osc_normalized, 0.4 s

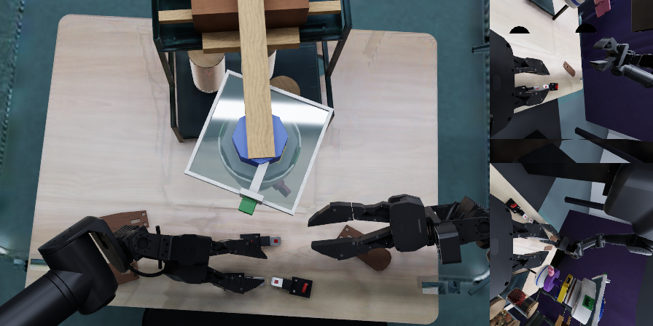R 260 -60 197, -16 97 -20, 91 23 35, 33. L 202 34 76, -5 -82 -57, -100 8 -3, 37. Camera 167 53 1206, 20 1 -98, 6 -100 0

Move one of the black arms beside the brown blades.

[-0.114, -0.023, -0.151, -0.252, -0.175, 0.196, 0.41, -0.092, -0.087, -0.103, 0.071, 0.034, -0.081, 0.33]
